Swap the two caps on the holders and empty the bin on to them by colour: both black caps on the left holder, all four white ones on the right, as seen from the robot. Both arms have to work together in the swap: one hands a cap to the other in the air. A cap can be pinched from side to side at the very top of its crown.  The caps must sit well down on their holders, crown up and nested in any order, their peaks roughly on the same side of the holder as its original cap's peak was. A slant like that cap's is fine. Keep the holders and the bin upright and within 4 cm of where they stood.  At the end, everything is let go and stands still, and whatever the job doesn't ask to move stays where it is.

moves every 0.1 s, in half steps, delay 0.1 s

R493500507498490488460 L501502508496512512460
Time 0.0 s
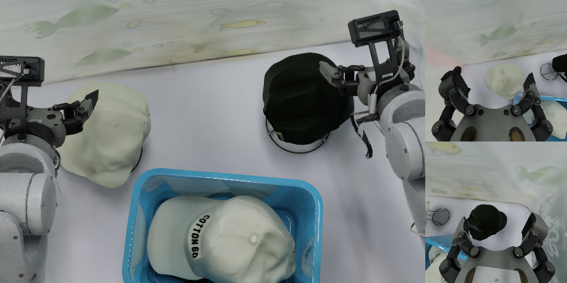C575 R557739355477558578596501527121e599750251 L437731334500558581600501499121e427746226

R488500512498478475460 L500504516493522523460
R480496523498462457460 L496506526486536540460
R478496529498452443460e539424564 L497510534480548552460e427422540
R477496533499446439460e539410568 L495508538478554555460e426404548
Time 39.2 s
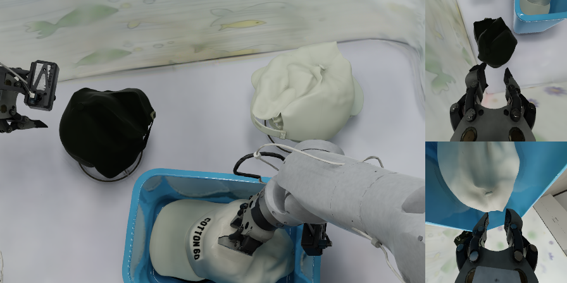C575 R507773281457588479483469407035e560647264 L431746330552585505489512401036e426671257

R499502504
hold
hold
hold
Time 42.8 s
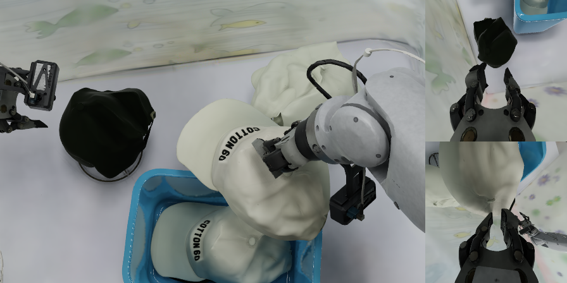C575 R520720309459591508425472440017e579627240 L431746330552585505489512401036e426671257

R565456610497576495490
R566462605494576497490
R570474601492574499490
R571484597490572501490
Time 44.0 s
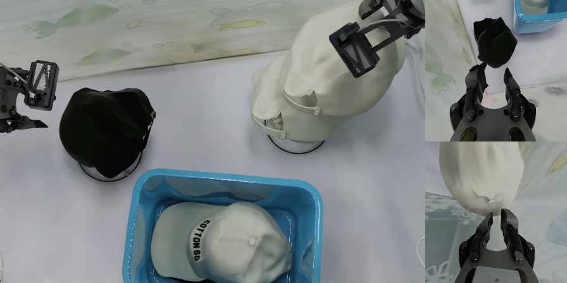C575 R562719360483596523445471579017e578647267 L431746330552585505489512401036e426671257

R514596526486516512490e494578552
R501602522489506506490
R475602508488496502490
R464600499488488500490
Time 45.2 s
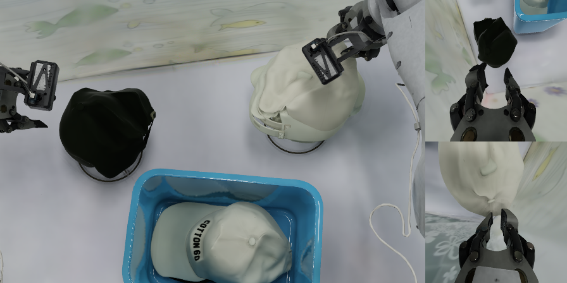C575 R555755363477597507447482583017e573675282 L431746330552585505489512401036e426671257

hold
hold
hold
R502500500500500498519
R502500500500500498519
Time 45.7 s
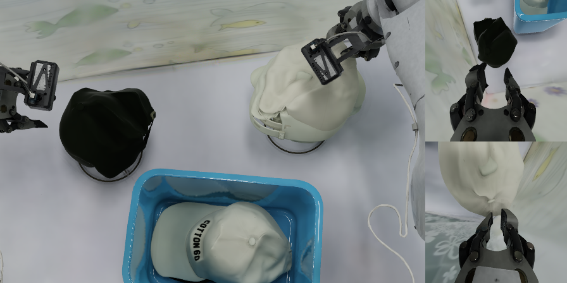C575 R555755363478597507447482583018e572675282 L431746330552585505489512401036e426671257

R500498500500500500516
R500496502
R507476507504496501500
R515456510510490499500
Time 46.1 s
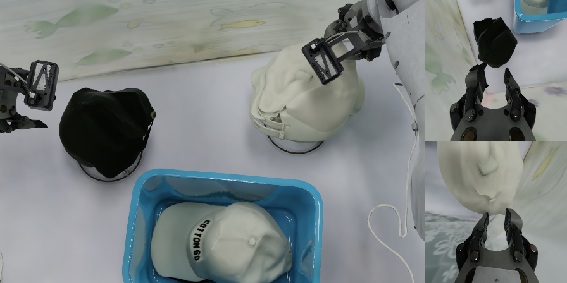C575 R555755363478597507446482582035e572674281 L431746330552585505489512401036e426671257

R510434499514476500500e493436479
R505422482516466500500e490418468
R483442447516448498500
R459466419514434500500
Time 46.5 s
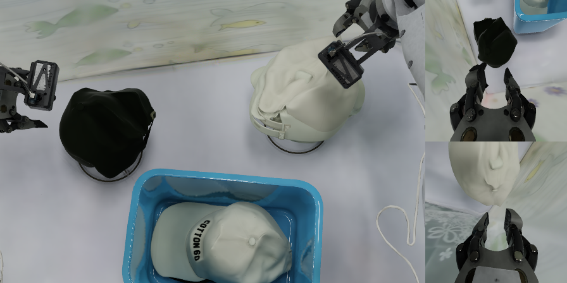C575 R556744361475596512430474566035e571663277 L431746330552585505489512401036e426671257

R437494394514426502500
R428512386516420504500e498424443
R425526380516422504500e503440450
R422530382515424508500
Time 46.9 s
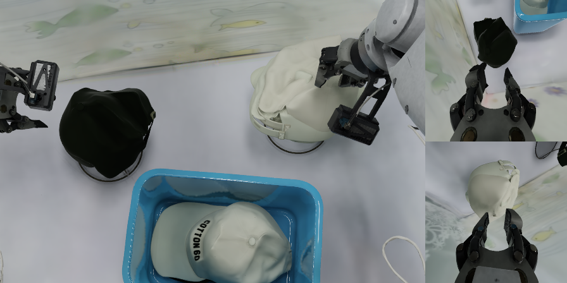C575 R544744342469595508406468515035e569647266 L431746330552585505489512401036e426671257

R426536384515426508500
R428540386517426507500
R428542384517426507500
R430544383515428508500e474490482
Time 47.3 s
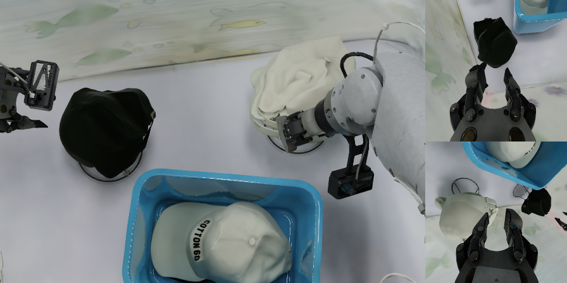C575 R529752319461592501416465459035e565640260 L431746330552585505489512401036e426671257

R432546383513428508500e481498491
R430546383511428510500
R437550392511434510500
R446558399507438509500e491524523
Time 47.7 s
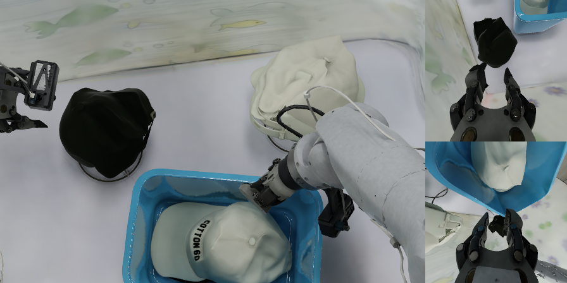C575 R515761297457590490451468419035e560641258 L431746330552585505489512401036e426671257

R461562424503454507500e508536542
R469562449501470506500
R484556469501482504500
R490548484502490502500e507536533
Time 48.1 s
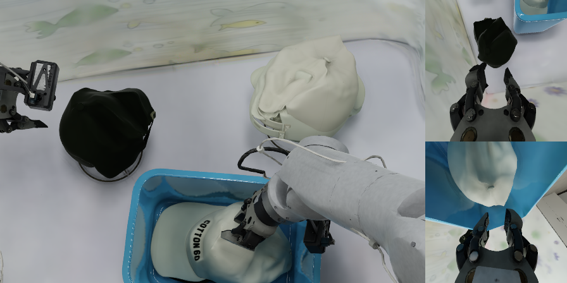C575 R508773283458588480480469407035e558647264 L431746330552585505489512401036e426671257

R497526493e513522522
R497506495
hold
hold
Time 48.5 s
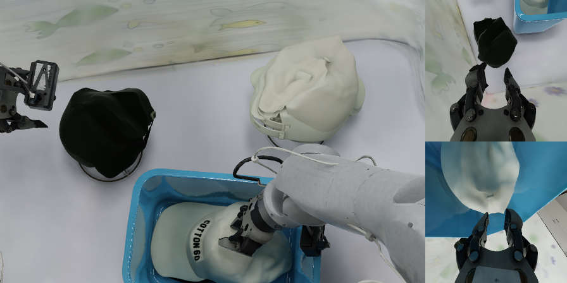C575 R507778281458588479483469406035e559651267 L431746330552585505489512401036e426671257

hold
R498508500500500500490
R498514498500500500490
R498514498500500500493
R500508498e515508510
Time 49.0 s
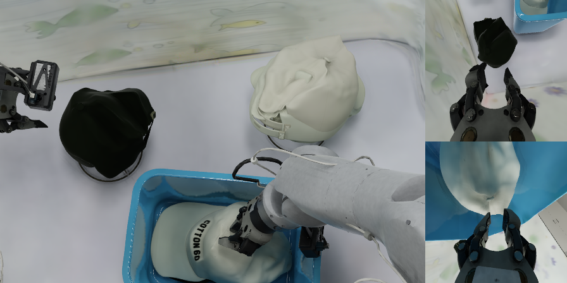C575 R507779281458588479483469406026e559651268 L431746330552585505489512401036e426671257

R502506498500500498474e515506510
R503504496498502500474
R503504496498500500484
R503504496498500500484
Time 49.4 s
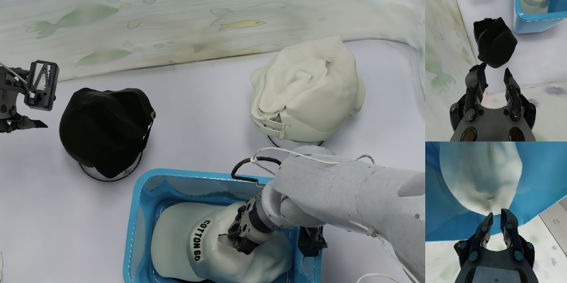C575 R507779281458588480483470406016e561652269 L431746330552585505489512401036e426671257

R503504496498500500484
R503504496
R503504496
R503504496
R503504496
R503504494
R503504494
R503504494
R503504494
R503504494
R503504494
R503504494
R503504494
R503504494
R503488494
R503470494
R503436496
R498412500
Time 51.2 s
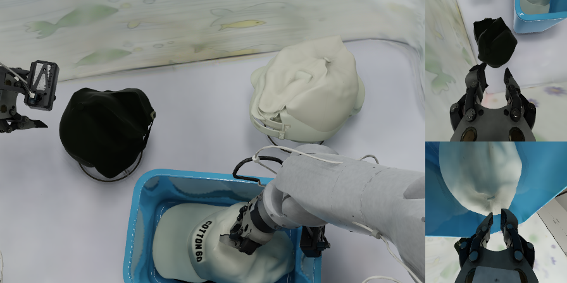C575 R507776281458588479482469407016e562649267 L431746330552585505489512401036e426671257

R495384503
R495366505
R495366507e551436431
R497374508e556450437
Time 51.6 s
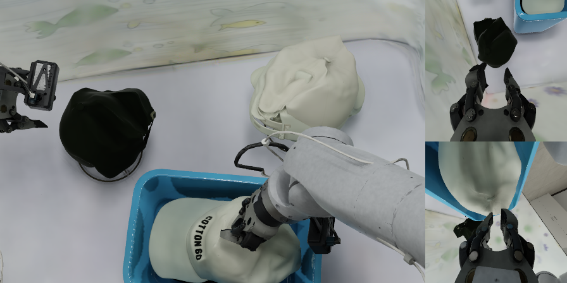C575 R508753280459588478482468407016e568637255 L431746330552585505489512401036e426671257

R500394516504510503490
R506410529506518503490
R522422554506534501490
R537426578506550501490e542482462 Le509504505
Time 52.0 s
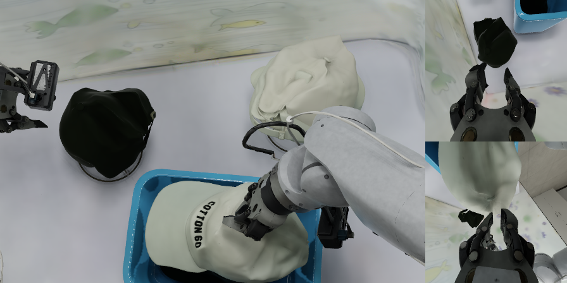C575 R509734284457588483473469409016e576629245 L431746330552585505489512401036e426671257

R551428596504564499490e541486468 Le509504505
R555430605502572498490
R559434610502574498490
R563438608500574498490
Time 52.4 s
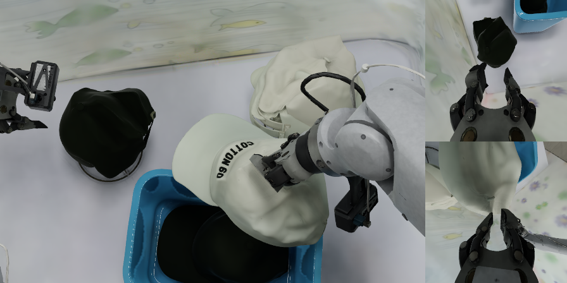C575 R519720304456589505434471431016e582626239 L430746330552585505489512401036e427671257

R566444605500574500490
R568448605500574500490
R568458599494572501490 L523498495504506501500
R569468597492572503490e497514536 L544496488510514499500
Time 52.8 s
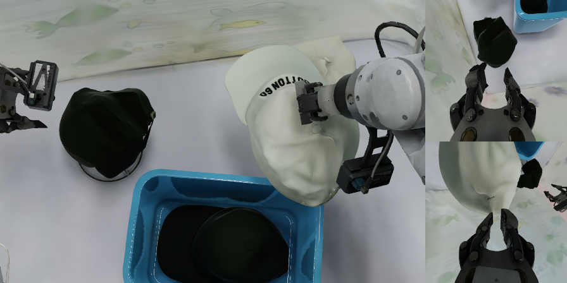C575 R533709325465590526407470477016e581626238 L431746329552585505489513401036e427669256

R571486593487572506490e503522549 L583490474520520503500
R568494589484570510490 L605492461527524506500
R573508581482570512490 L621502447527518510500
R576514578482570512490 L620520441526508518500
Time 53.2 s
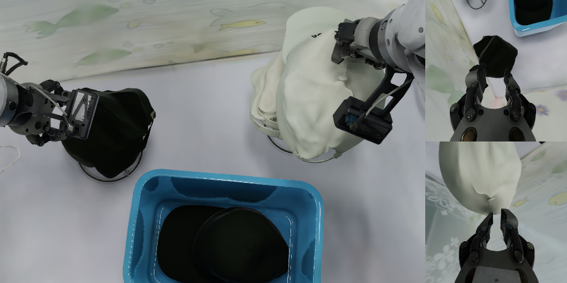C575 R548706343476592532411466530016e580631247 L447746325549586513475528407036e429653250

R578528572480568511490 L617538434519502521500
R577536568478568513490 L611550431513496522500e536458477
R569550556480558513490 L604556426508490527500e546472492
R559560551482548514490 L608554425506486527500
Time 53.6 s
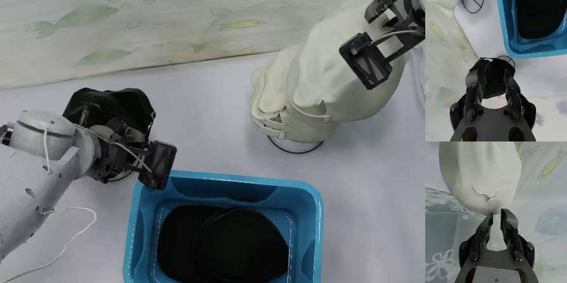C575 R562712357482594528440467573016e580640261 L468755314533591527471537412036e438641244

R541574538484534516490 L609548421500486530500
R525582534486522514490 L603546414493484533500
R499592524487510508490e489574551 L603536414487484532500
R476594523489500506490e475578549 L602530412481486534500e596526520
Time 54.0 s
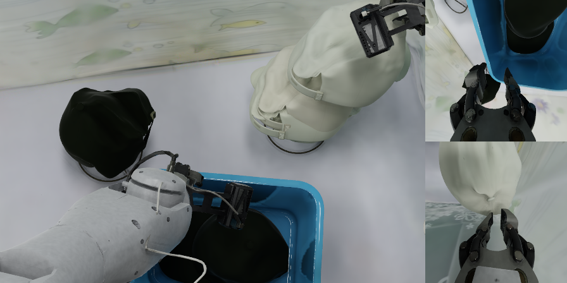C575 R569726364478595521461471588016e582654272 L489764298507596529477530407036e456639246

R460594510490486499490 L592528422478490529500e571542528
R453592501491480495490 L586534426476492523500
R454576495491480495490 L555550453486496516500
R460562494492484497490 L532562474492500511500e515574547
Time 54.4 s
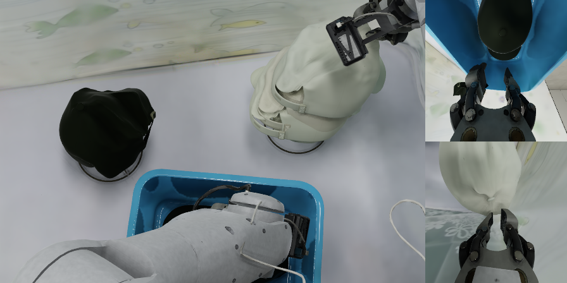C575 R562743365477597512454478586016e577668280 L505770283485598515480512403036e472646250

R474542496496490497490 L510558487495498507500e482574552
R484530498496492497490 L510552487494498501500
R492514499 L505530495
R498508500e492502501 L500512498e492516511
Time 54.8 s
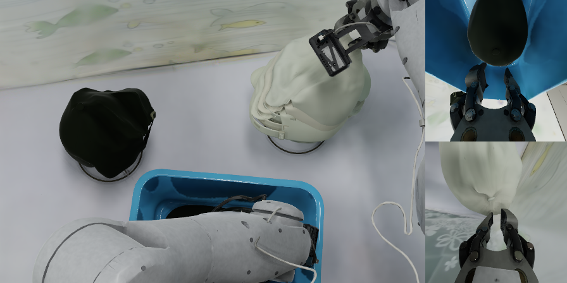C575 R557751365478597507447482583016e574676282 L508780281481597512480508402036e474657257

Le489510508
L502502498
hold
hold
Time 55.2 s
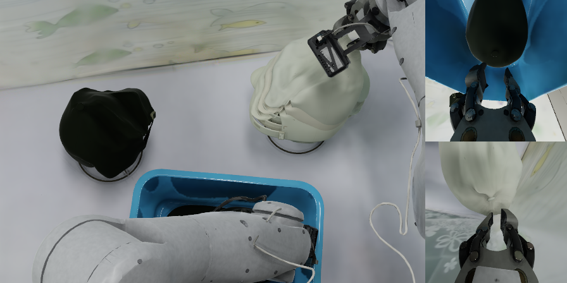C575 R557751365478597507447482583016e573677282 L508781281480597512480508402036e473659258

hold
R500500500502500500520 L502508498500500500489
R500498500500500500520 L502514498500500500489
R498494500500500500517 L502512498500500500493e477528517
R501496504 L500508500e469530520
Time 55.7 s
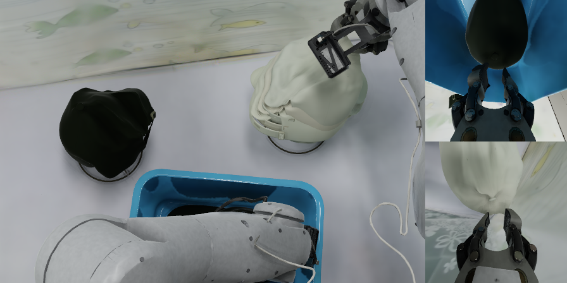C575 R557751365478597507447482583033e573676282 L508782281480597512480508402026e473660259

R507480507504500503540 L505504495498498498474
R512460514508498503540 L503502496498500500474
R517442511508498501540 L500500498498500500485
R515434506506498503540 L500500498500500500485e476518511
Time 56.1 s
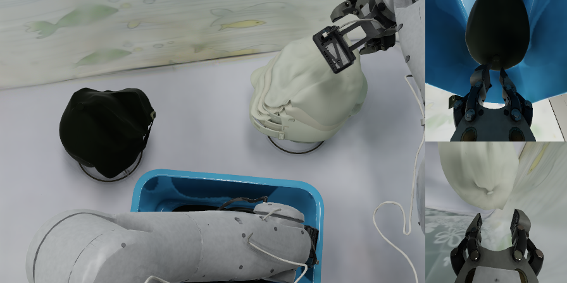C575 R559747366477597510446479582072e574674282 L508783281480597512481508402016e469664261

R508444497502498502540 L500500498500500500485e474522512
R503458490500500500527e489472490 L503502496
R499476492500500500511e489480492
R503490496
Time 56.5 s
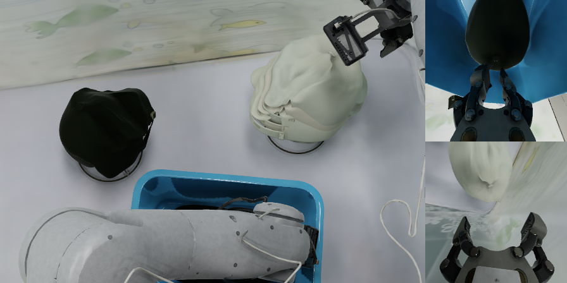C575 R560737365476597510446478581118e574669280 L509783281481597512481508402016e467666262

hold
hold
hold
hold
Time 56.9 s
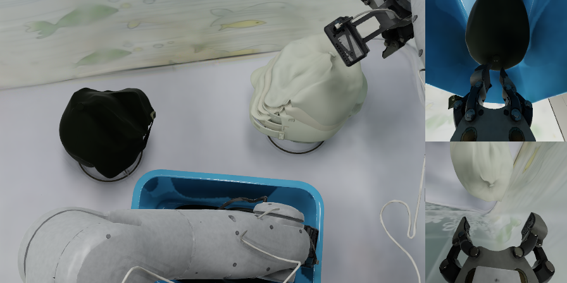C575 R560737365477597510445478581119e573668280 L508783281481597512481508402016e466666262

hold
hold
hold
L500484500
L500466500
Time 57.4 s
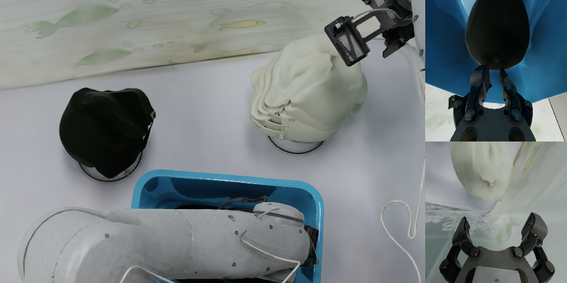C575 R560737365477597510445478581119e573668280 L508783281480597512481508402016e466665262

L502432500
L502410502e457460488
L501382504e448452480
L504366503
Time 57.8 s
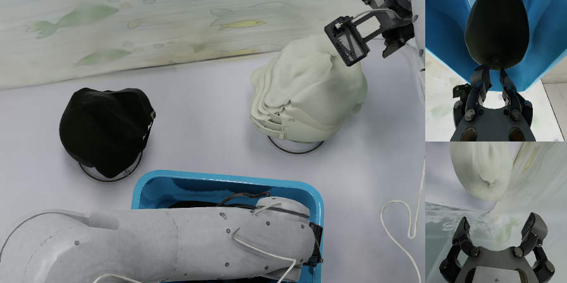C575 R560737365477597510445478581119e573668280 L508768281480597511481507402016e461659260

L505364505
L503372505
L497396508506500501490
L490416511508500501490
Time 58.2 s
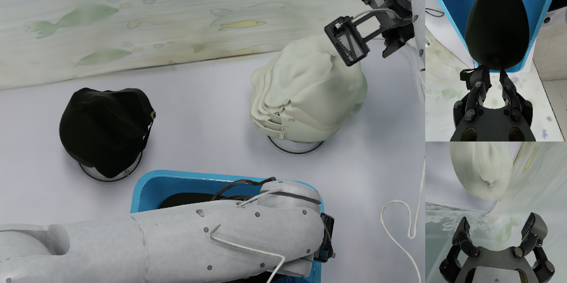C575 R560737365477597510445478581119e573668280 L508743280480597511481507402016e453647253

L467440519513500506490
L448452527521500509490e487448452
L415466540532502517490e484446445
L389468555541506524490
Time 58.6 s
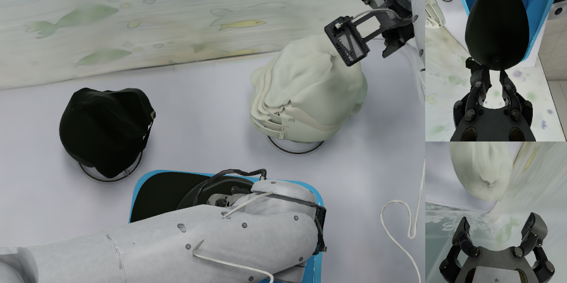C575 R560737365477597510445478581119e573668280 L500732285475594523479518404016e449639246

L375476556535512521490
L372480558530518515490
L372480560517520507490
L376476561504522501490
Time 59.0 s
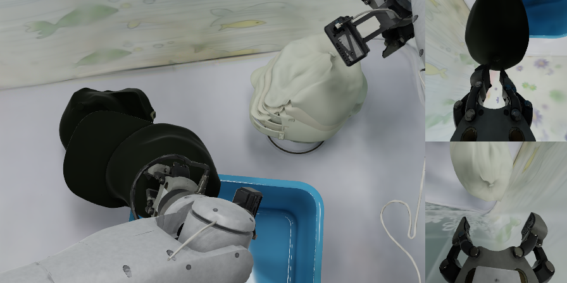C575 R560737365477597510445478581119e573668280 L476726298469582548465537414016e436635237

L378476571493518491490
L382480576484514486490
L390498577481502477490
L401514572480490471490
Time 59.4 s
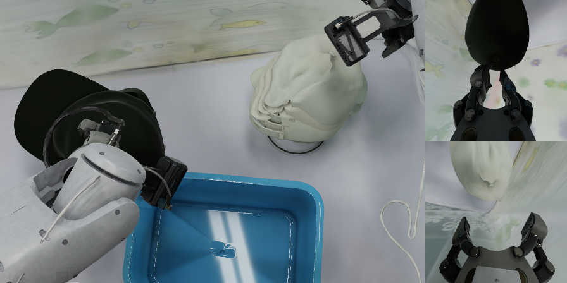C575 R560737365477597510445478581119e573668280 L452722312481587546454534418016e414643229

L410530562481482461490
L415538554483478453490
L422546535482478457490e504510515
L432550524484480459490
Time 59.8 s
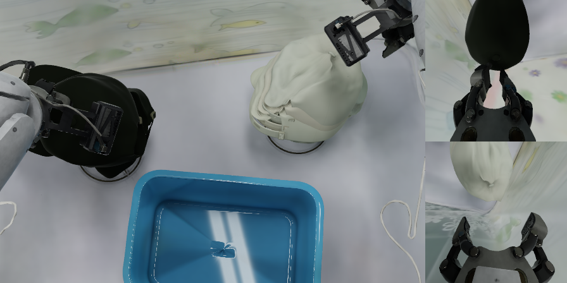C575 R560737365477597510445478581119e573668280 L436728324505594533473533410016e408652231

L455564520485484463490
L467580517485486467490e506546543
L491590517484488469490e519548553
L501592518483490475490
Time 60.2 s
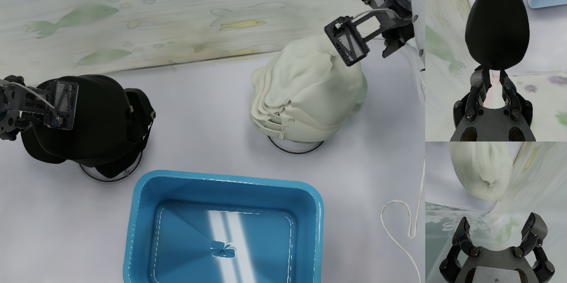C575 R560737365477597510445478581119e573668280 L429741328528593524491527404016e408660238

L510578514486494482490
L513562510490496488490
L513536510495498493490e530514531
L511522506e529500524
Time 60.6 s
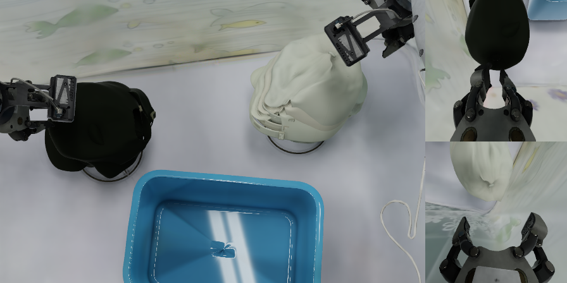C575 R560737365477597510445478581119e573668280 L431756331538591517498520402016e412669247

L502508502
hold
L498498502
L500498502
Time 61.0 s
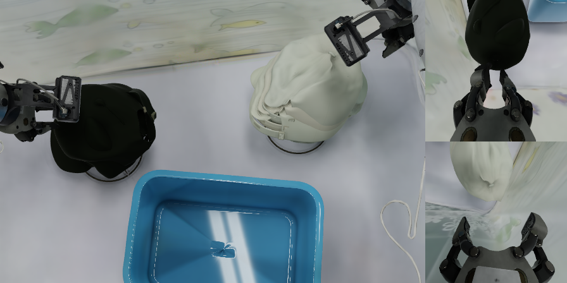C575 R560737365477597510445478581119e573668280 L431758331539591517498519402016e415669249

L500498502
hold
L500498502500500500521
L500498502500500500521
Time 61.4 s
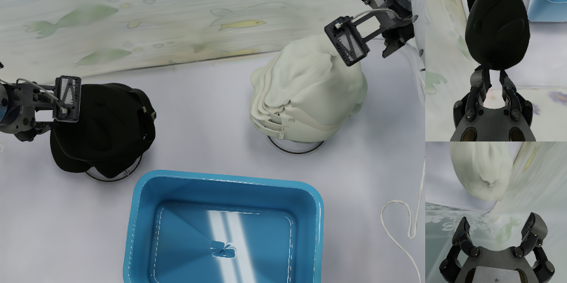C575 R560737365477597510445478581119e573668280 L431758331538591517498519402017e415668249

L498496500498500500517
Le519488509
L488482498502500500540e516474502
L472468496506500503540
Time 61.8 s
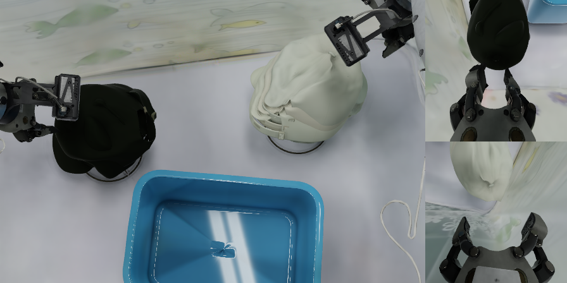C575 R560737365477597510445478581119e573668280 L431756331539590517498519402042e416667249

L473450492506500503540
L480444485506502501540
L494450485504502499540
L502462484500500498525e512462486
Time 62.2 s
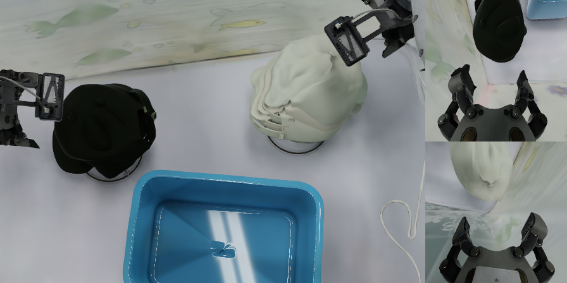C575 R560737365477597510445478581119e573668280 L427747329538590520497523403103e415660246

L506482489498500500509e518472499
L499494496
hold
hold
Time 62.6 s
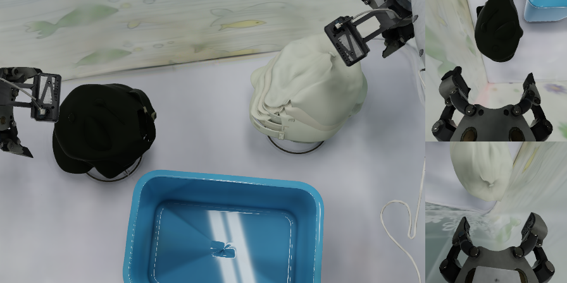C575 R560737365477597510445478581119e573668280 L427743328538590520497523403120e417656244

hold
hold
hold
hold
